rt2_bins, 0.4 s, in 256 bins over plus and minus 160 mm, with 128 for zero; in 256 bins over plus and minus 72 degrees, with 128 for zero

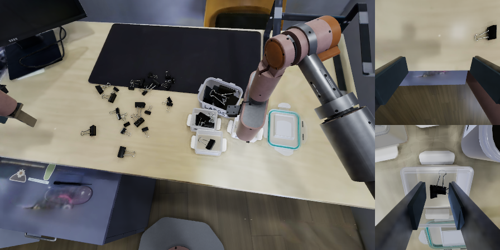R 533 -191 34, 0 -1 -100, 99 -17 0, 27. L 448 407 128, -1 0 -100, -1 -100 0, 78. Camera 293 -95 569, 39 11 -91, 13 -99 -6

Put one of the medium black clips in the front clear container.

0 128 128 136 128 128 128 174 128 128 128 128 128 128 1
